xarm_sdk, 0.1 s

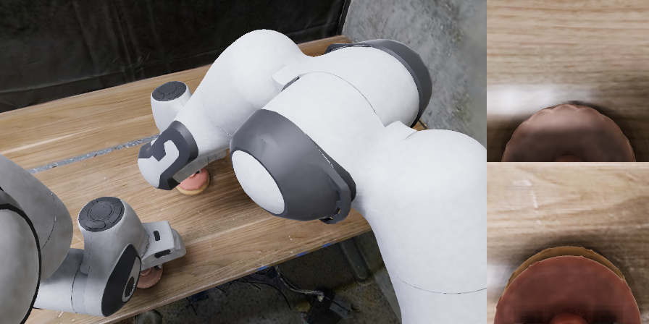R 581 -36 48, -2 -1 -100, 0 -100 1, 26. L 377 130 27, 1 0 -100, 0 -100 0, 45. Camera 71 6 796, 54 -20 -82, -35 -94 0
right.set_servo_cartesian([581.0, -35.7, 47.7, 179.3, 1.1, 0.1])
right.set_gripper_position(288)
left.set_servo_cartesian([377.0, 129.7, 27.3, 180.0, -0.3, 0.1])
left.set_gripper_position(487)

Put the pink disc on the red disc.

right.set_gripper_position(0)
left.set_servo_cartesian([375.9, 129.7, 31.2, 179.9, -0.2, 0.1])
left.set_gripper_position(483)
